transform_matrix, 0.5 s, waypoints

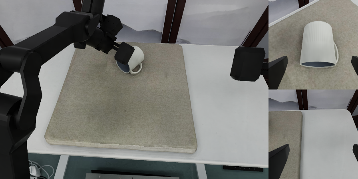R 354 -249 327, 79 -1 -62, -1 -100 1, 86. L 542 111 166, 52 -39 -76, -57 -82 3, 86. Camera 51 16 609, 58 4 -81, 9 -100 1
right matrix: 0.616 -0.006 0.787 0.354 0.003 -1.000 -0.010 -0.249 0.787 0.009 -0.616 0.327; gripper: 0.086
left matrix: 0.631 -0.572 0.524 0.542 -0.420 -0.820 -0.390 0.111 0.653 0.026 -0.757 0.166; gripper: 0.086

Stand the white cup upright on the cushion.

right matrix: 0.616 -0.006 0.788 0.354 0.003 -1.000 -0.010 -0.249 0.788 0.009 -0.616 0.327
left matrix: 0.626 -0.584 0.516 0.548 -0.428 -0.811 -0.398 0.105 0.652 0.028 -0.758 0.156
